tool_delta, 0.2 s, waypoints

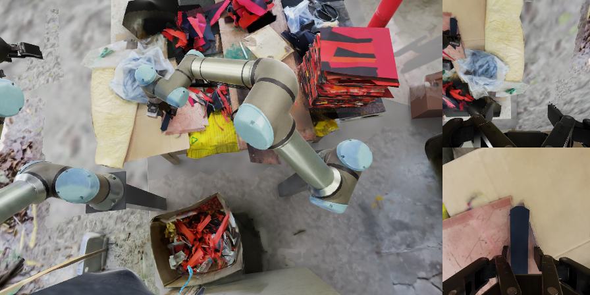R -271 1064 472, 2 100 -6, -97 3 23, 45. L -602 629 473, -7 89 45, -99 -2 -13, 87. Camera 1043, -1 96 28, 100 1 0

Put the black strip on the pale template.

R500500500500500500460 L500500500
